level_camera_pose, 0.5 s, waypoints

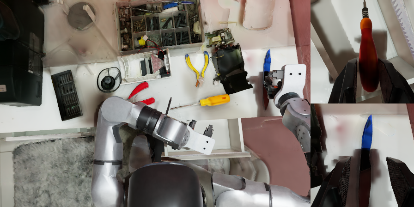R 317 634 142, 8 71 70, 99 -10 -1, 41. L 74 705 -27, 29 96 -2, -36 9 -93, 22. Camera 703, -5 99 11, 100 5 0
R579659285508571570599490499041 L518676243529596498464509407022

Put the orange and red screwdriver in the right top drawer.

R579659285508571570599490499040 L517688246516598514455520413000
